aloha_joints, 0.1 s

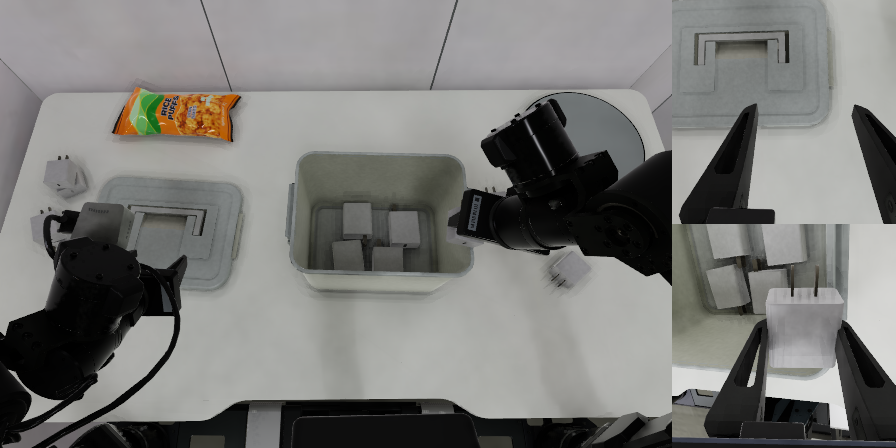R joints 35 104 -107 69 1 44, 280 -141 182, 32 23 -92, -12 -95 -29, 40. L joints -38 71 -58 37 23 -24, 236 249 174, 71 -4 -71, -7 -100 0, 61. Camera 77 27 673, 38 0 -92, 0 -100 0
[-0.657, 1.231, -1.012, 0.642, 0.397, -0.417, 0.64, 0.604, 1.823, -1.869, 1.200, 0.020, 0.775, 0.42]

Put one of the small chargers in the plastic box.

[-0.657, 1.231, -1.012, 0.642, 0.397, -0.417, 0.64, 0.759, 1.985, -1.927, 1.163, -0.059, 0.783, 0.25]
